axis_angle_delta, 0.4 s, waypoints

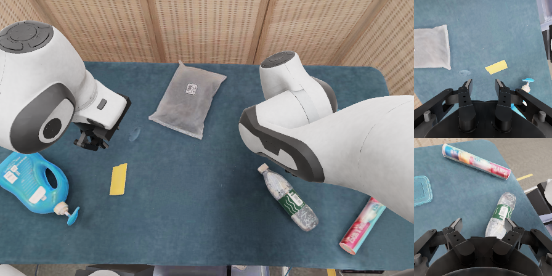R 422 -237 135, -32 -43 -85, -93 32 19, 85. L 388 265 234, 0 0 -100, -97 25 0, 45. Camera 168 -4 834, 38 4 -93, 14 -99 1

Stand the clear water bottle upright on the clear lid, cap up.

right position: -6.1 1.7 -0.5; rotation: 0.21 -0.50 -0.84 28.2; gripper: 8.5
left position: 0.0 0.0 0.0; rotation: -0.18 -0.31 0.93 0.2
